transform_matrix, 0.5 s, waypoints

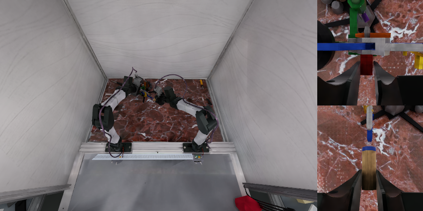R 365 7 139, 48 70 -52, 85 -53 5, 19. L 440 176 151, 62 -36 -69, -53 -85 -3, 16. Camera -178 4 964, 51 -1 -86, 0 -100 1
right matrix: 0.240 0.845 0.478 0.365 0.470 -0.532 0.705 0.007 0.850 0.055 -0.524 0.139; gripper: 0.019
left matrix: 0.575 -0.529 0.624 0.440 -0.385 -0.848 -0.365 0.176 0.722 -0.030 -0.691 0.151; gripper: 0.016

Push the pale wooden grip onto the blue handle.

right matrix: 0.254 0.839 0.482 0.370 0.460 -0.543 0.703 0.015 0.851 0.043 -0.524 0.137; gripper: 0.000
left matrix: 0.575 -0.530 0.624 0.440 -0.385 -0.848 -0.365 0.176 0.722 -0.030 -0.691 0.151; gripper: 0.000
